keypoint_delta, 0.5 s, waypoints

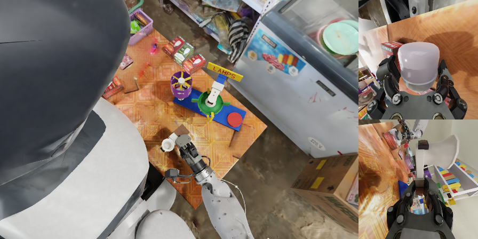R 3 748 139, -58 -11 81, 31 -95 9, 20. L -421 882 493, 11 83 -54, -58 50 65, 96. Camera 925, 1 96 28, 100 -1 0

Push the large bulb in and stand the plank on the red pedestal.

R500500500506481502494519498 L539372477498481454507483497
